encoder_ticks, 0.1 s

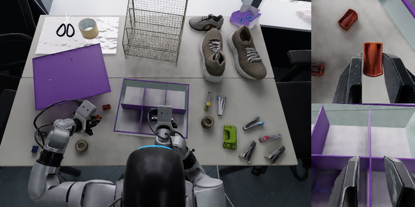R joints -31 -2 28 -29 53 57 -78, 316 -36 86, 88 -6 -48, -6 -100 1, 23. L joints -12 71 8 -15 -43 57 -40, 281 233 69, 50 -40 -77, -61 -80 2, 18. Camera -2 7 851, 41 -1 -91, 1 -100 1
1690,2024,2366,1718,2651,2696,1155,23,1907,2851,2136,1878,1557,2692,1597,18

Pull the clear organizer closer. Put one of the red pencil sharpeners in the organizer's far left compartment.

1704,2041,2364,1700,2597,2709,1188,24,1907,2851,2136,1878,1557,2692,1597,0
